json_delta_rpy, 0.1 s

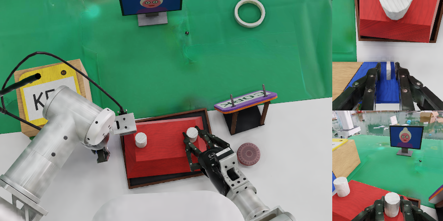R 381 -95 106, 75 34 -57, 36 -93 -8, 31. L 380 144 79, 0 -1 -100, -99 -10 0, 28. Camera 139 1 1314, 25 -3 -97, -11 -99 0

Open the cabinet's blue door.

{"right": {"position": {"x": 8.3, "y": 0.8, "z": 4.9}, "rotation": {"roll": -0.4, "pitch": 4.5, "yaw": 0.1}, "grip": 0.00}, "left": {"grip": 0.24}}
